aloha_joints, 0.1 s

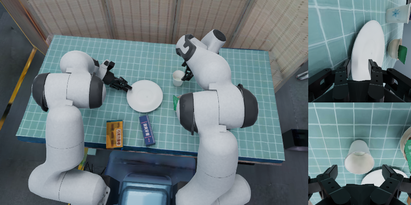R joints 18 28 -18 -108 38 130 22, 624 -167 120, -1 34 -94, -100 1 1, 85. L joints -7 41 15 -109 -66 105 17, 543 140 36, -15 -80 -58, -10 -57 82, 36. Camera -28 -44 1160, 40 2 -91, 7 -100 1
[-0.125, 0.722, 0.264, -1.898, -1.144, 1.834, 0.288, 0.42, 0.317, 0.493, -0.307, -1.892, 0.662, 2.262, 0.383, 0.99]

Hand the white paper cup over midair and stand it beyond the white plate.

[-0.122, 0.714, 0.266, -1.900, -1.141, 1.830, 0.283, 0.43, 0.317, 0.493, -0.307, -1.892, 0.662, 2.262, 0.383, 1.00]
